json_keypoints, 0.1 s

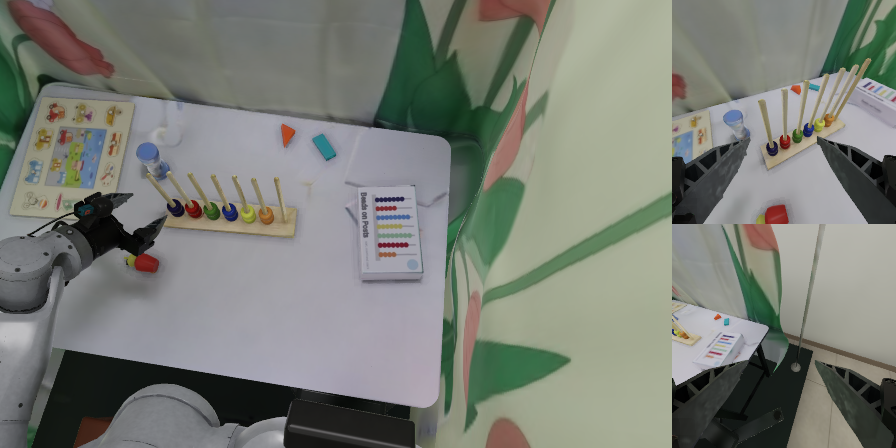R 353 -394 328, 75 32 -58, 39 -92 0, 78. L 354 416 191, 72 -29 -63, -37 -93 1, 78. Camera 92 16 1092, 31 6 -95, 17 -98 0
{"right": {"points": [263.1, -431.9, 397.0, 334.5, -348.5, 328.0, 372.4, -439.3, 327.5]}, "left": {"points": [267.3, 451.6, 266.1, 335.4, 370.7, 191.0, 372.2, 462.0, 190.4]}}

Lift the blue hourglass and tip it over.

{"left": {"points": [276.0, 478.2, 269.0, 340.2, 402.0, 185.9, 373.8, 494.5, 185.3]}}
